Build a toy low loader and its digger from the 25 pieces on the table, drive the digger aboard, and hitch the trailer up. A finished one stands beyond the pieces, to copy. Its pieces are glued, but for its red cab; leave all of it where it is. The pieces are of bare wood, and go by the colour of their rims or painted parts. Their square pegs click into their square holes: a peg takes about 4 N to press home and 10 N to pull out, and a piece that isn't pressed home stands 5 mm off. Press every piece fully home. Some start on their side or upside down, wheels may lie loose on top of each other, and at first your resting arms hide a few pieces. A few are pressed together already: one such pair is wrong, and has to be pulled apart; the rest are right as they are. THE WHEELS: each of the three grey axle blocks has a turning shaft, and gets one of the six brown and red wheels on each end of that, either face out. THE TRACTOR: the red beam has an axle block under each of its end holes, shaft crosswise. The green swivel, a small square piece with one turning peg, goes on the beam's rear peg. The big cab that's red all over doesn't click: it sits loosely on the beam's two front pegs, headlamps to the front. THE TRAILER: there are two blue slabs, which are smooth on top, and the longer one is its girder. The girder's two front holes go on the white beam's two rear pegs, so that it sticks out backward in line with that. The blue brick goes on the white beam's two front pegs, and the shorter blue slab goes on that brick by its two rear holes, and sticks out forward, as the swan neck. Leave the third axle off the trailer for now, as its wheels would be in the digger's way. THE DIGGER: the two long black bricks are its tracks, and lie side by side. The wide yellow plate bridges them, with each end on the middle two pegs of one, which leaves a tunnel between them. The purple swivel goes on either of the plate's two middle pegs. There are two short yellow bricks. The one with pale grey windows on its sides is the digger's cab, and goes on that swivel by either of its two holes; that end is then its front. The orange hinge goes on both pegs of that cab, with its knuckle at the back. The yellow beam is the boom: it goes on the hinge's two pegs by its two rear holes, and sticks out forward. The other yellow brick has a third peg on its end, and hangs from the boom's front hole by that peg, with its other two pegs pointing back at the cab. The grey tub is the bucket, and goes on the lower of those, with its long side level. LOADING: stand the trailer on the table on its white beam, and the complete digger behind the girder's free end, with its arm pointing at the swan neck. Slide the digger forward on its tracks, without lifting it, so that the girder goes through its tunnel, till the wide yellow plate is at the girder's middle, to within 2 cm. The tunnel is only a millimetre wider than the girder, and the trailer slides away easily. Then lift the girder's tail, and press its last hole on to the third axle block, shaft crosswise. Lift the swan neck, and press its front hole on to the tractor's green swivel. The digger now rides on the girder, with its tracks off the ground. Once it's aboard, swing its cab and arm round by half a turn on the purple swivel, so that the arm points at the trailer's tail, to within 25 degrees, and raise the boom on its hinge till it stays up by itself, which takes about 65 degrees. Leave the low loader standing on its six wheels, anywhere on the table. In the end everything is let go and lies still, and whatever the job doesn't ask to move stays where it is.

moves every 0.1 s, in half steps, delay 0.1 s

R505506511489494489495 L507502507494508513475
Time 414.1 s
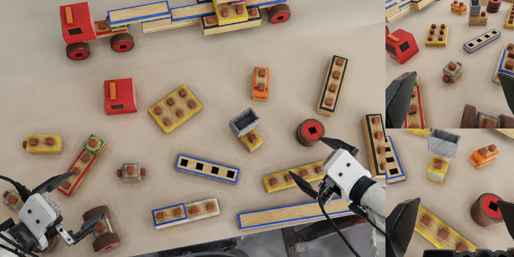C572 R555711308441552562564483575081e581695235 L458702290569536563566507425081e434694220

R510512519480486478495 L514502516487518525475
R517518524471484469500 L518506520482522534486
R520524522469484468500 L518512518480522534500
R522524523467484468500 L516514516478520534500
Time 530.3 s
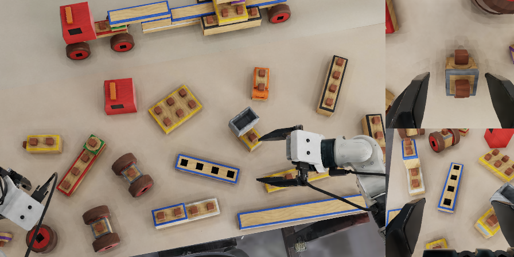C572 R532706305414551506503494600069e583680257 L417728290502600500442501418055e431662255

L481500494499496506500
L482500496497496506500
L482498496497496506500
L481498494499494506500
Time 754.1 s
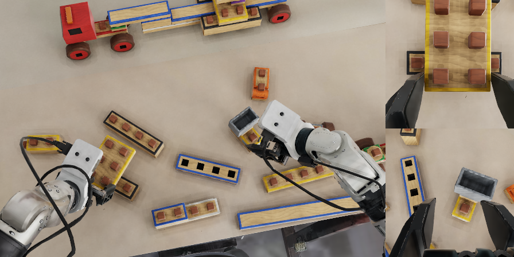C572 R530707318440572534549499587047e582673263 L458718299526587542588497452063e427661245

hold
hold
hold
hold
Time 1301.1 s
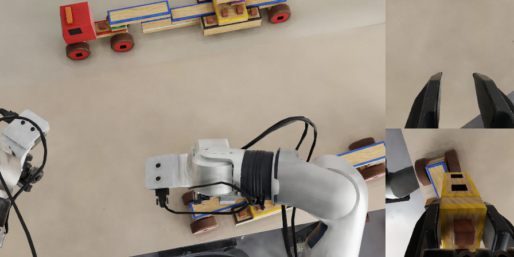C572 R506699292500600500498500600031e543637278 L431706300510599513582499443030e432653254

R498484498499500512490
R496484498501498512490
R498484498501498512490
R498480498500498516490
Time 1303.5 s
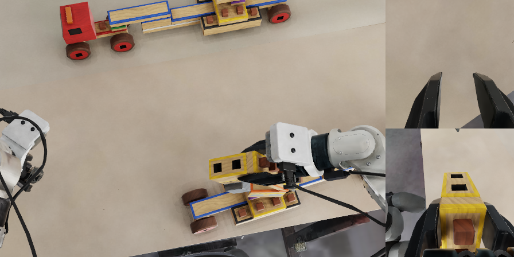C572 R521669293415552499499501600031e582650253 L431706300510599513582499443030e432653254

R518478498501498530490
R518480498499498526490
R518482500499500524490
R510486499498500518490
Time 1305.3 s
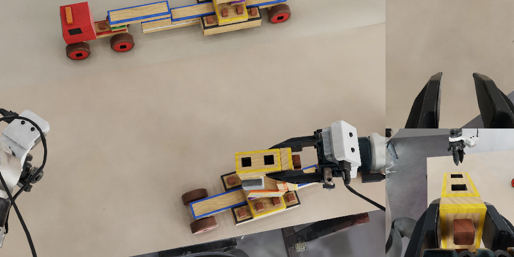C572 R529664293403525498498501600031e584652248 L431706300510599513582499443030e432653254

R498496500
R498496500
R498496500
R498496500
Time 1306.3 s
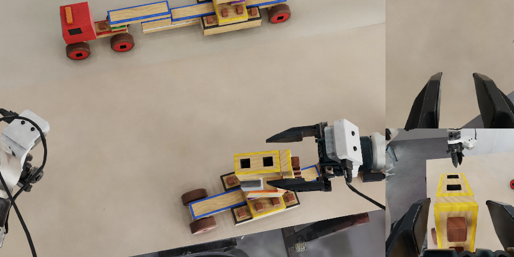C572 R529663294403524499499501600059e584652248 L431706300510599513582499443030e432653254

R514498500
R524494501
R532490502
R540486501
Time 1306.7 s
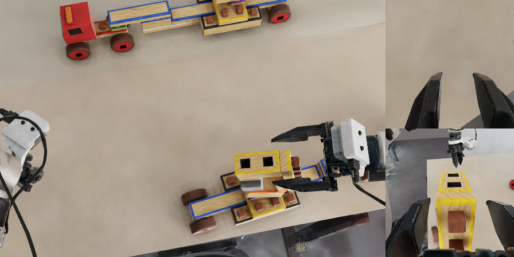C572 R533662294403524498498501600059e584652247 L431706300510599513582499443030e432653254

R544482501
R544476501498508498500
R544470501498516496500
R542466501499524492500
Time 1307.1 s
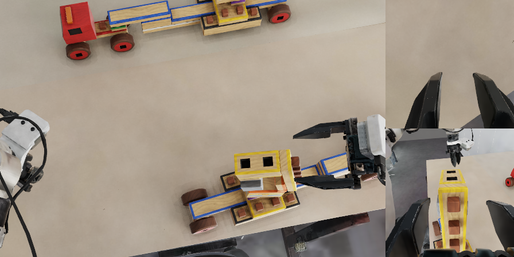C572 R540658294403524503503502600059e585652245 L431706300510599513582499443030e432653254

R540466503497528490500
R538464504495532487500
R538464504495534487500
R526480503497524492500
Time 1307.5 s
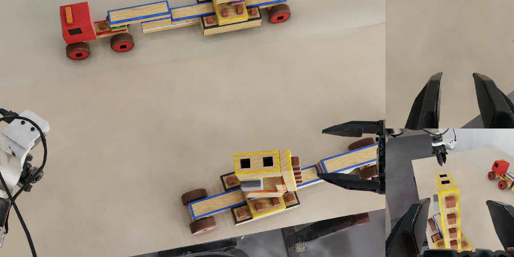C572 R547651294406529519521502598059e585653241 L431706300510599513582499443030e432653254

R514494504496512496500
R504502502
R502504502
R500504502
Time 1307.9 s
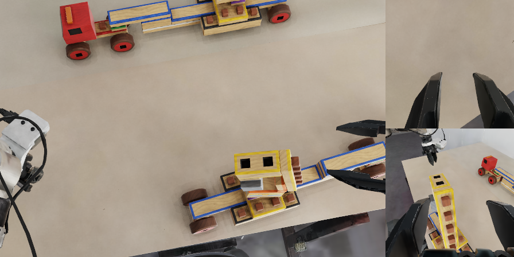C572 R549650294408530524526502597059e585653239 L431706300510599513582499443030e432653254

R500504502
R500504502
R500504502
R500504502
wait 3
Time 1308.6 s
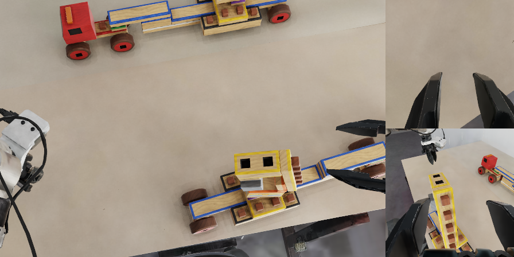C572 R549650294408531524526503597059e585653239 L431706300510599513582499443030e432653254

hold
hold
hold
hold
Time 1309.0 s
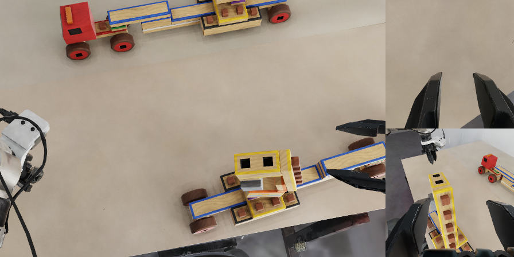C572 R549650294408531524526503597059e585653239 L431706300510599513582499443030e432653254

hold
hold
hold
hold
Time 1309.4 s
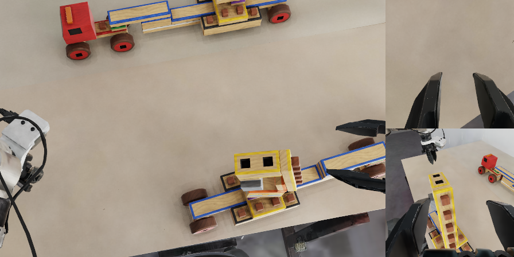C572 R549650294408531524526503597059e585653239 L431706300510599513582499443030e432653254

hold
hold
hold
hold
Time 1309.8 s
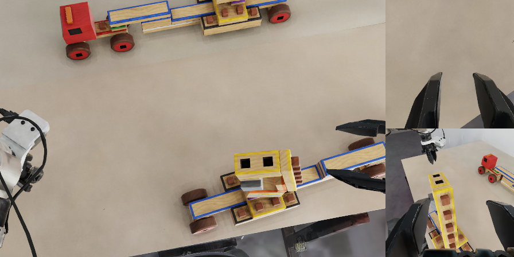C572 R549650294408531524526503597059e585653239 L431706300510599513582499443030e432653254

done
